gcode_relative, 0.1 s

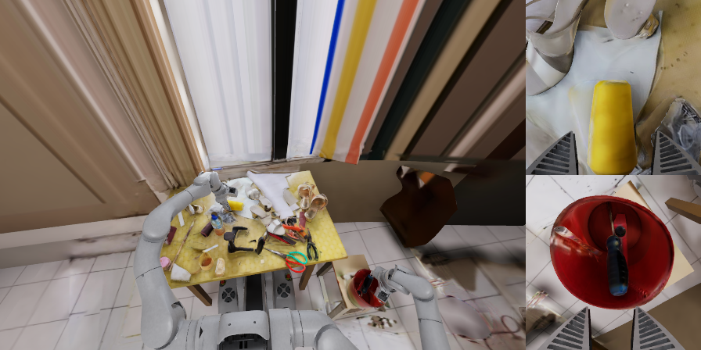R 220 -642 3, 29 -24 -93, 64 77 0, 45. L 687 119 100, 26 -16 -95, -94 18 -29, 80. Camera -77 -61 1121, 69 -3 -72, -6 -100 -3

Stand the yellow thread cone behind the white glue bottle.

T1 G91 G1 X0.0 Y0.0 Z0.0 A0.0 B0.0 C0.0 S45.6
T2 G91 G1 X1.4 Y-0.7 Z-5.6 A0.0 B0.0 C0.0 S82.1
